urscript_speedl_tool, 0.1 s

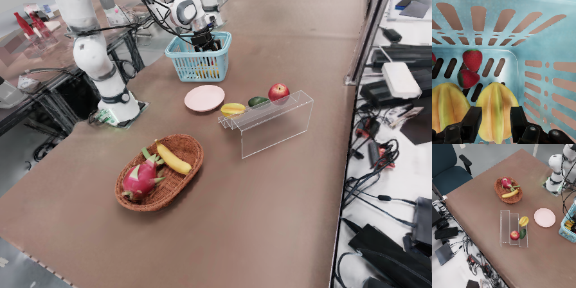R -104 627 1170, 21 98 -5, 95 -21 -21, 36. Camera 706, -11 73 67, 99 15 0

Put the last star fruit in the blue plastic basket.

speedl(in_tool([-0.011, 0.059, -0.206, 0.03, -0.06, 0.20]), a=5)
rq_move(109)
